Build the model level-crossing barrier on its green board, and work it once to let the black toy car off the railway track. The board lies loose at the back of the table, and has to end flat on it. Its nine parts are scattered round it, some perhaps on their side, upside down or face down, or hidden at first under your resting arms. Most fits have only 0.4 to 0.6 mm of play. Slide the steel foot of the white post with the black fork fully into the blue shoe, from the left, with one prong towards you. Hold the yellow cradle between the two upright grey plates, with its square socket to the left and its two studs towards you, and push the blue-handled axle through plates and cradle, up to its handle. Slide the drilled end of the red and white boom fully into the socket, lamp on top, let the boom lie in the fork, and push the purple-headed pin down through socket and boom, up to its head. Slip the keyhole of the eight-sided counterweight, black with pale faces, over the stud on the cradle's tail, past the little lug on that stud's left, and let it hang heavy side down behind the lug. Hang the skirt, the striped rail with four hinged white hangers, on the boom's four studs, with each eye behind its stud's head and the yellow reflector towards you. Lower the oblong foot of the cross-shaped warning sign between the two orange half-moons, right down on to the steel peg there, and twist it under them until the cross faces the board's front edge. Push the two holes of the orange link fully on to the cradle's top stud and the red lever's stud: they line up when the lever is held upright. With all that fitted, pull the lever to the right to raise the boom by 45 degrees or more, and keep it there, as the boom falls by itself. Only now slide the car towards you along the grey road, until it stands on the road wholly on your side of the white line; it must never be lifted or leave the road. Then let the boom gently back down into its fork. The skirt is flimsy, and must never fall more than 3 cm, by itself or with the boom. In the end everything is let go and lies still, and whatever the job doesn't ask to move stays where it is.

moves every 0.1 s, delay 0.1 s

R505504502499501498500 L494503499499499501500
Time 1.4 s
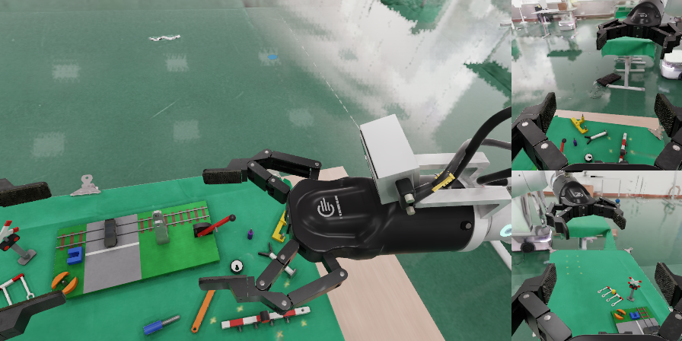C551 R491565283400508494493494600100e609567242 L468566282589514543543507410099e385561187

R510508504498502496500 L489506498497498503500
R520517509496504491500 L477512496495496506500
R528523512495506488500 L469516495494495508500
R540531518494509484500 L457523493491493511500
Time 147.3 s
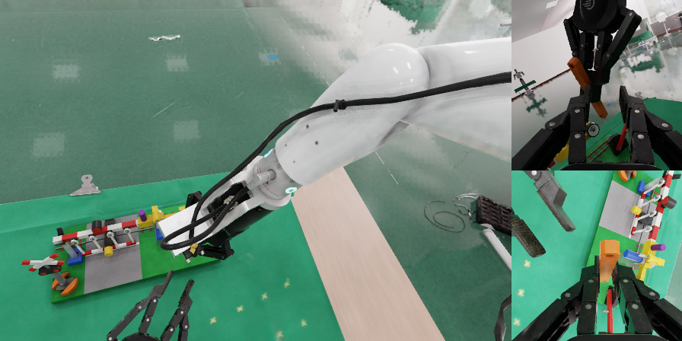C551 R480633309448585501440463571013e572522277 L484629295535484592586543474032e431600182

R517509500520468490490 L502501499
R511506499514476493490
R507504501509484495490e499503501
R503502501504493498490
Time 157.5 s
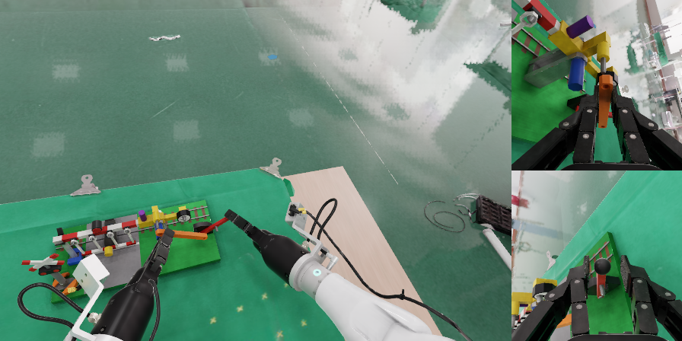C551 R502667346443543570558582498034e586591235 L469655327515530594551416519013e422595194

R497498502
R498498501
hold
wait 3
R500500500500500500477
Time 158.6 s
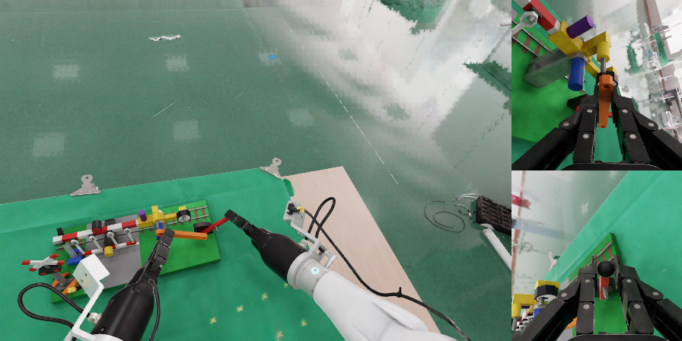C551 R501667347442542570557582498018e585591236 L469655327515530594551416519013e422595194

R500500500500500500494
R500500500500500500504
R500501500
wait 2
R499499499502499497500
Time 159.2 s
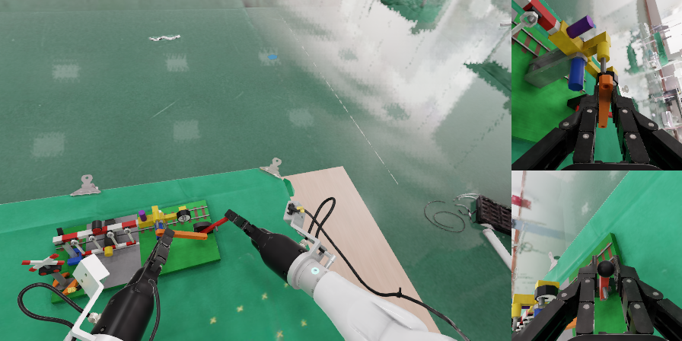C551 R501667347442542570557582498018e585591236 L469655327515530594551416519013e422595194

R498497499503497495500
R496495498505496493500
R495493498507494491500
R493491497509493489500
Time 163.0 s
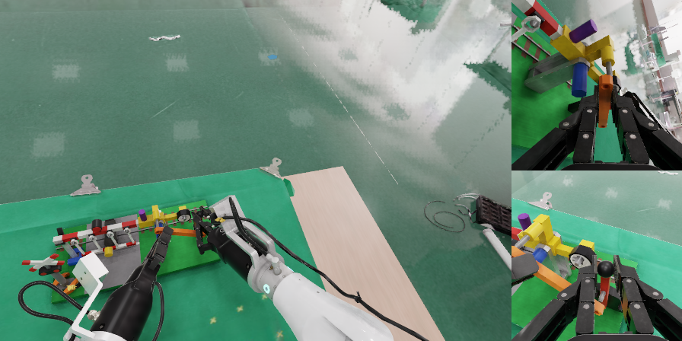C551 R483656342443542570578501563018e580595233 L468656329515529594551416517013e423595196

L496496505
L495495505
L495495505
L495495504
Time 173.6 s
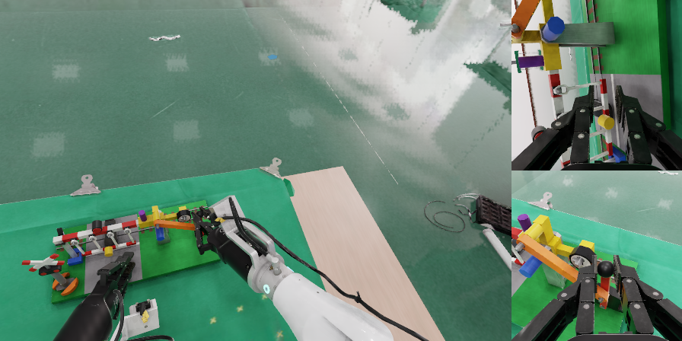C551 R483656342443542570578502563018e580595233 L447672319505549587503587450019e410583208

R507500502494504506500 L500500500500500500485
R510501503493505508500
R513502505492507510500
R516503506490508512500
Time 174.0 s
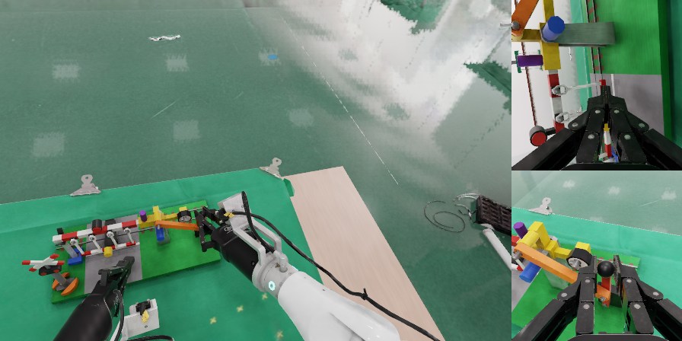C551 R484656342442543570580512559018e582594233 L447672319505549587503587450000e410583208

R519505507488509514500
R522506508487510515500
R523509508486511516500
R524511508486512516500
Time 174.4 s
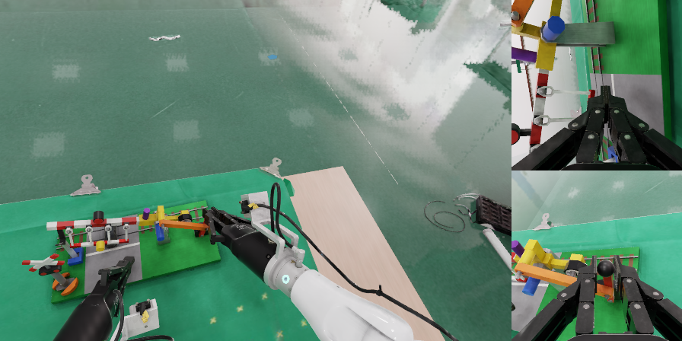C551 R489657343441542569580541544018e584593233 L447672319505549587503587450000e410583208

R523513508486512516500
R522514508486512515500
R519515506487510513500
R516514505489508512500
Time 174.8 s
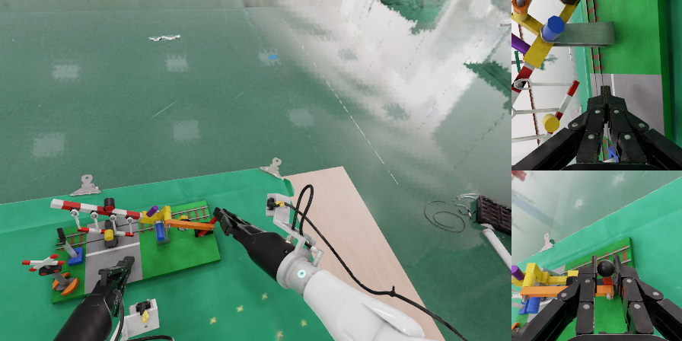C551 R495661345441541570572566521018e585592233 L447672319505549587503587450000e410583208

R513512504491507509500
R511511503492506507500
R509509502494504505500
R507507502496503503500
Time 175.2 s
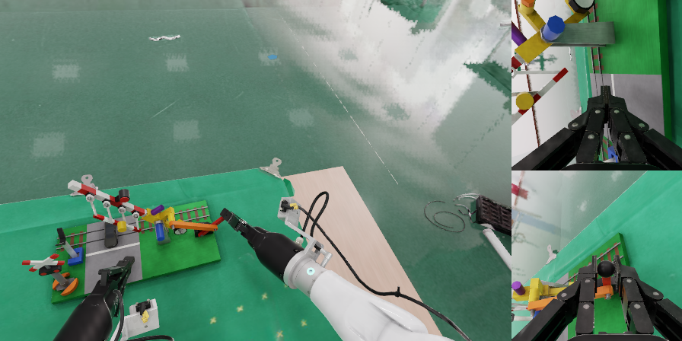C551 R499664346442541570563578506018e586591235 L447672319505549587503587450000e410583208

R505505502498502501500
R504504501
R504503501
R504503501
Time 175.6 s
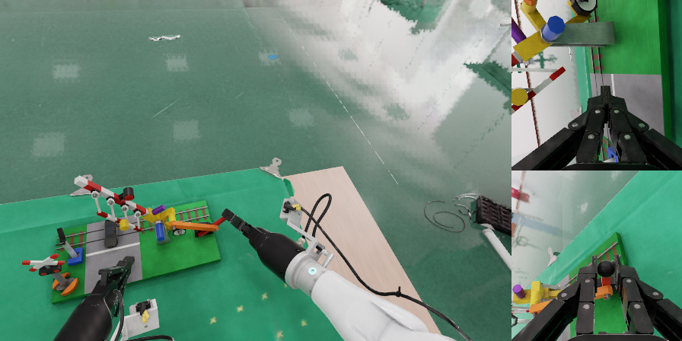C551 R499665346442542570561579504018e585591235 L447672319505549587503587450000e410583208

R504503501
R503503501
R503503501
R503503501
R502502501
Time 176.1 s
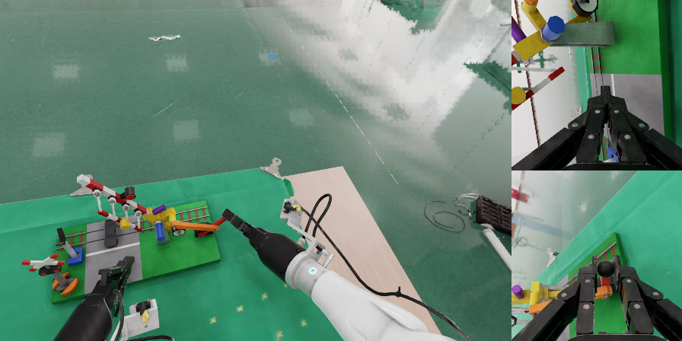C551 R500665346442542570561579503018e585591235 L447672319505549587503587450000e410583208

hold
hold
hold
hold
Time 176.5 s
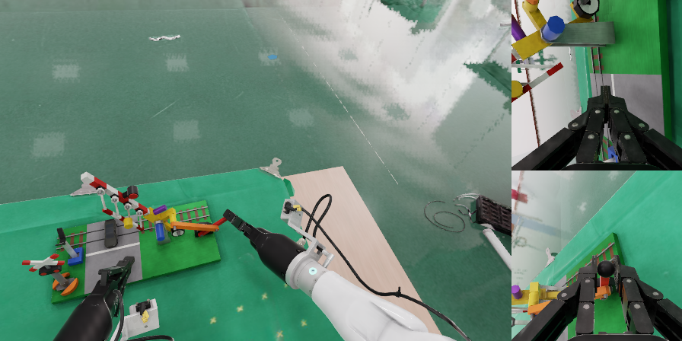C551 R500666346442542570561579503018e585591236 L447672319505549587503587450000e410583208

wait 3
L496500505500498499500
L491499510499496497500
L481497521498491495500
L473497529497487493500
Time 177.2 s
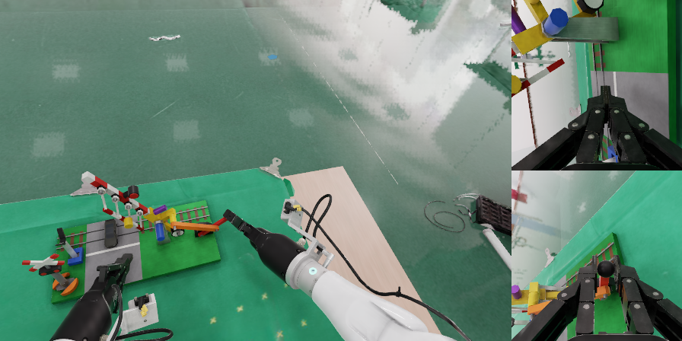C551 R500666346443542570561579503018e585591236 L445672322503550586507586450000e411582210

L469498537495485492500
L467501540494484492500
L472506538492489498500
L480514533491496504500
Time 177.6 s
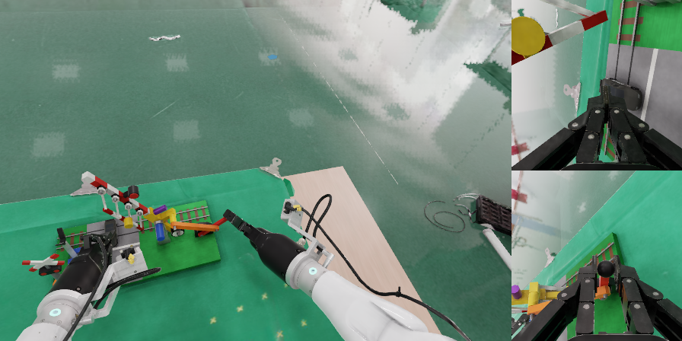C551 R500666346443542570561579503018e585591236 L431672336490557582524581447000e415578220

L490513522493500505500e521492524
L495510514495502505500
L500507505497502502500
L500501503
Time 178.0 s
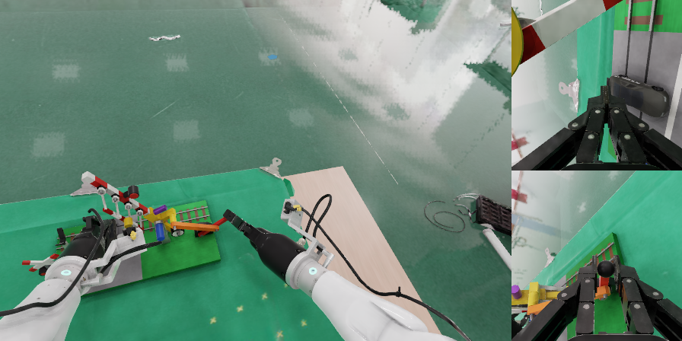C551 R500666346443542570561579503018e585591236 L427676344485563576519578440000e421574229

hold
hold
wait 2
L499504499
L499507499
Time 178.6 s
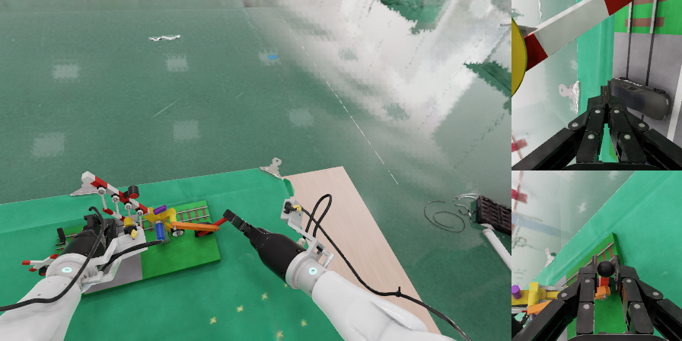C551 R500666346443542570561579503018e585591236 L427676345486563576518577439000e422574230

L502509498499500500500
L504508499
L504507496
L504507492
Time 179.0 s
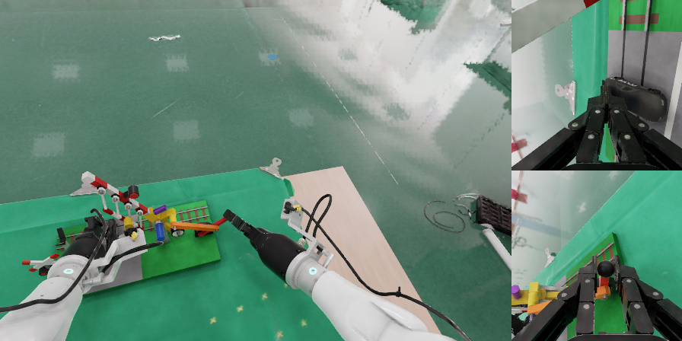C551 R500666346443542570561579503018e585591236 L426679345486564576518577439000e424575230

L506507486
L507507481
L507506477
L507506476
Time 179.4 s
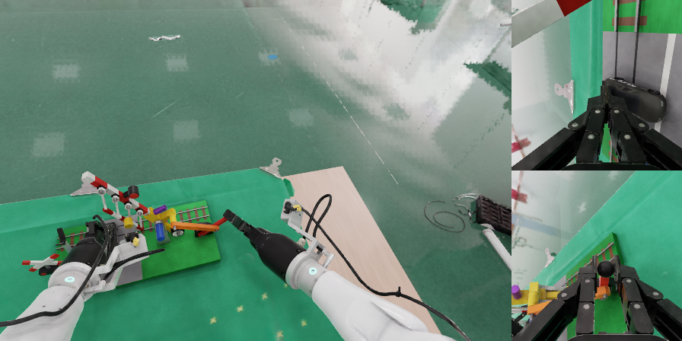C551 R500666346443542570562579503018e585591236 L427679342485563577517578440000e423576228

L506506479
L505505481
L503500487
L502496492e493500494
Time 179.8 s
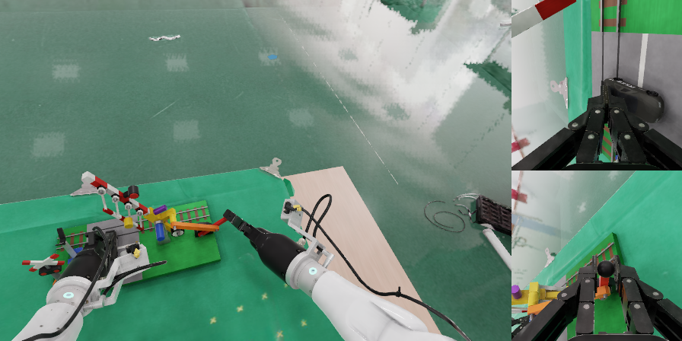C551 R500666346443542570562579503018e585591236 L429678336486563576517578439000e419577225

L498496502e495499497
L496497509500499498500
L494498515500501498500
L497497519
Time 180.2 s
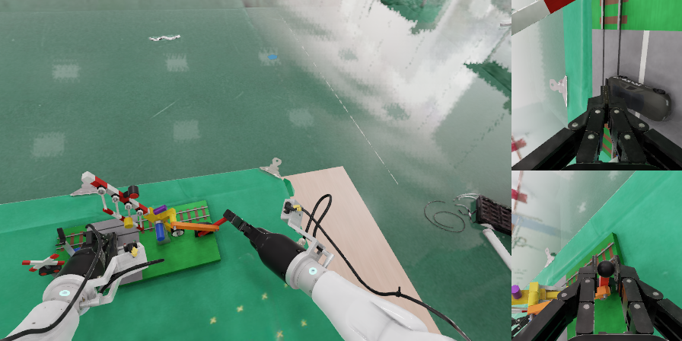C551 R500666346443542570562579503018e585591236 L429677336487564576518577438000e418576225

L496498518500501499500
L499499515500501498500
L500500511
L499499508501501499500
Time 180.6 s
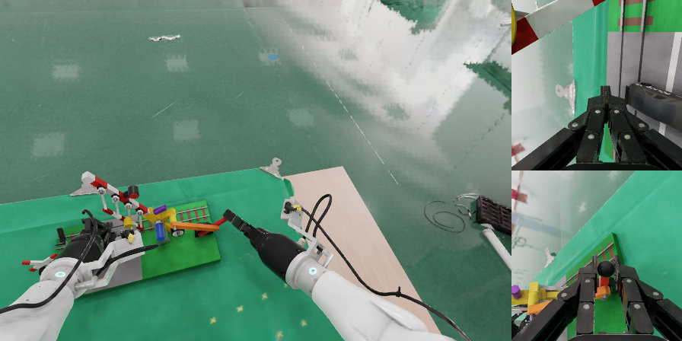C551 R500666346443542570562579503018e585591236 L427677343489564576519576438000e419574227

L502500504
hold
hold
hold
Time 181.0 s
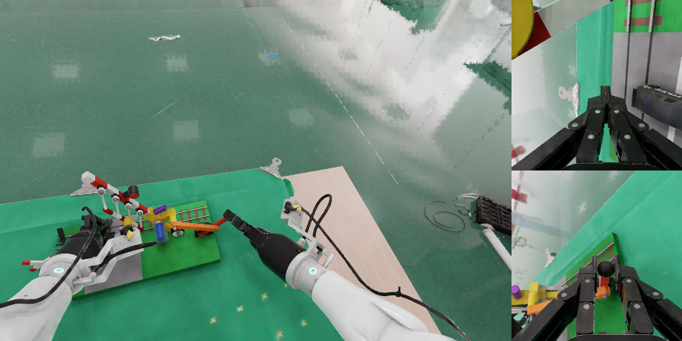C551 R500666346443542570562579503018e585591236 L427676345490564576518577439000e419574228

hold
L502500497499499501500
L502500495499498502500
L504503495
L503507495500498501500
